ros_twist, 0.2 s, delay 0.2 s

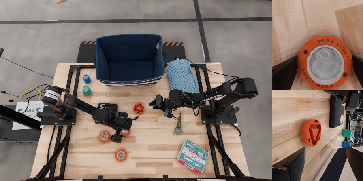R 31 -87 95, 7 85 -51, 5 51 86, 53. L -97 87 17, -9 -38 -92, -97 24 0, 67. Camera -301 9 1037, 42 0 -91, -1 -100 -1

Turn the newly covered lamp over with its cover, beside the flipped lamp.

right_twist: {linear: {x: -0.118, y: 0.141, z: 0.067}, angular: {x: 0.57, y: -0.01, z: 0.23}}
right_gripper: {position: 0.054}
left_twist: {linear: {x: 0.007, y: 0.008, z: 0.130}, angular: {x: 0.01, y: 0.01, z: 0.11}}
left_gripper: {position: 0.057}
